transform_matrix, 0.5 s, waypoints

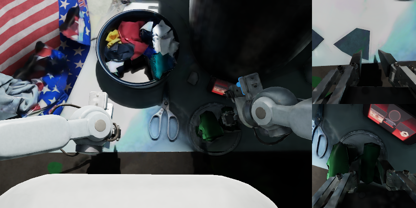R 373 -220 78, 17 16 -97, 32 -94 -10, 32. L 326 131 45, 14 -1 -99, -4 -100 1, 33. Camera 87 -10 1174, 29 0 -96, 1 -100 0
right matrix: 0.931 0.320 0.174 0.373 0.295 -0.943 0.157 -0.220 0.214 -0.095 -0.972 0.078; gripper: 0.032
left matrix: 0.989 -0.043 0.139 0.326 -0.042 -0.999 -0.012 0.131 0.140 0.006 -0.990 0.045; gripper: 0.033

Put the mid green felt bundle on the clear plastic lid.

right matrix: 0.931 0.322 0.171 0.373 0.298 -0.942 0.152 -0.220 0.210 -0.091 -0.973 0.071; gripper: 0.050
left matrix: 0.989 -0.041 0.139 0.327 -0.040 -0.999 -0.009 0.132 0.139 0.004 -0.990 0.045
